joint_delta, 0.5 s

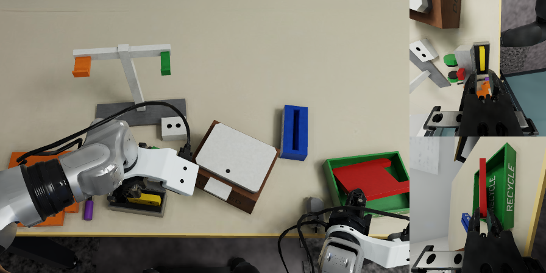R joints 13 -17 2 -22 82 -25 -41, 273 -295 52, 77 -51 -40, -51 -11 -85, 12. L joints -91 51 -86 -7 -21 52 -73, 281 106 94, -2 -3 -100, -99 15 1, 23. Camera 78 -9 677, 46 -1 -89, -1 -100 0

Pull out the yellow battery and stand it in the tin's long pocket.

R500500500504500500503515 L499501500501499500500501
